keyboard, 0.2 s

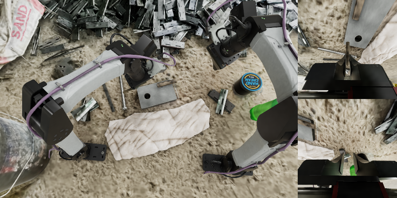R 267 585 317, -16 96 23, 82 0 57, 31. L -80 623 244, 15 99 7, 46 0 -89, 10. Camera 716, -4 96 28, 100 4 0

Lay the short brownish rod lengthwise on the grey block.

R> x1 L> d14 f19 w2 e3 x10
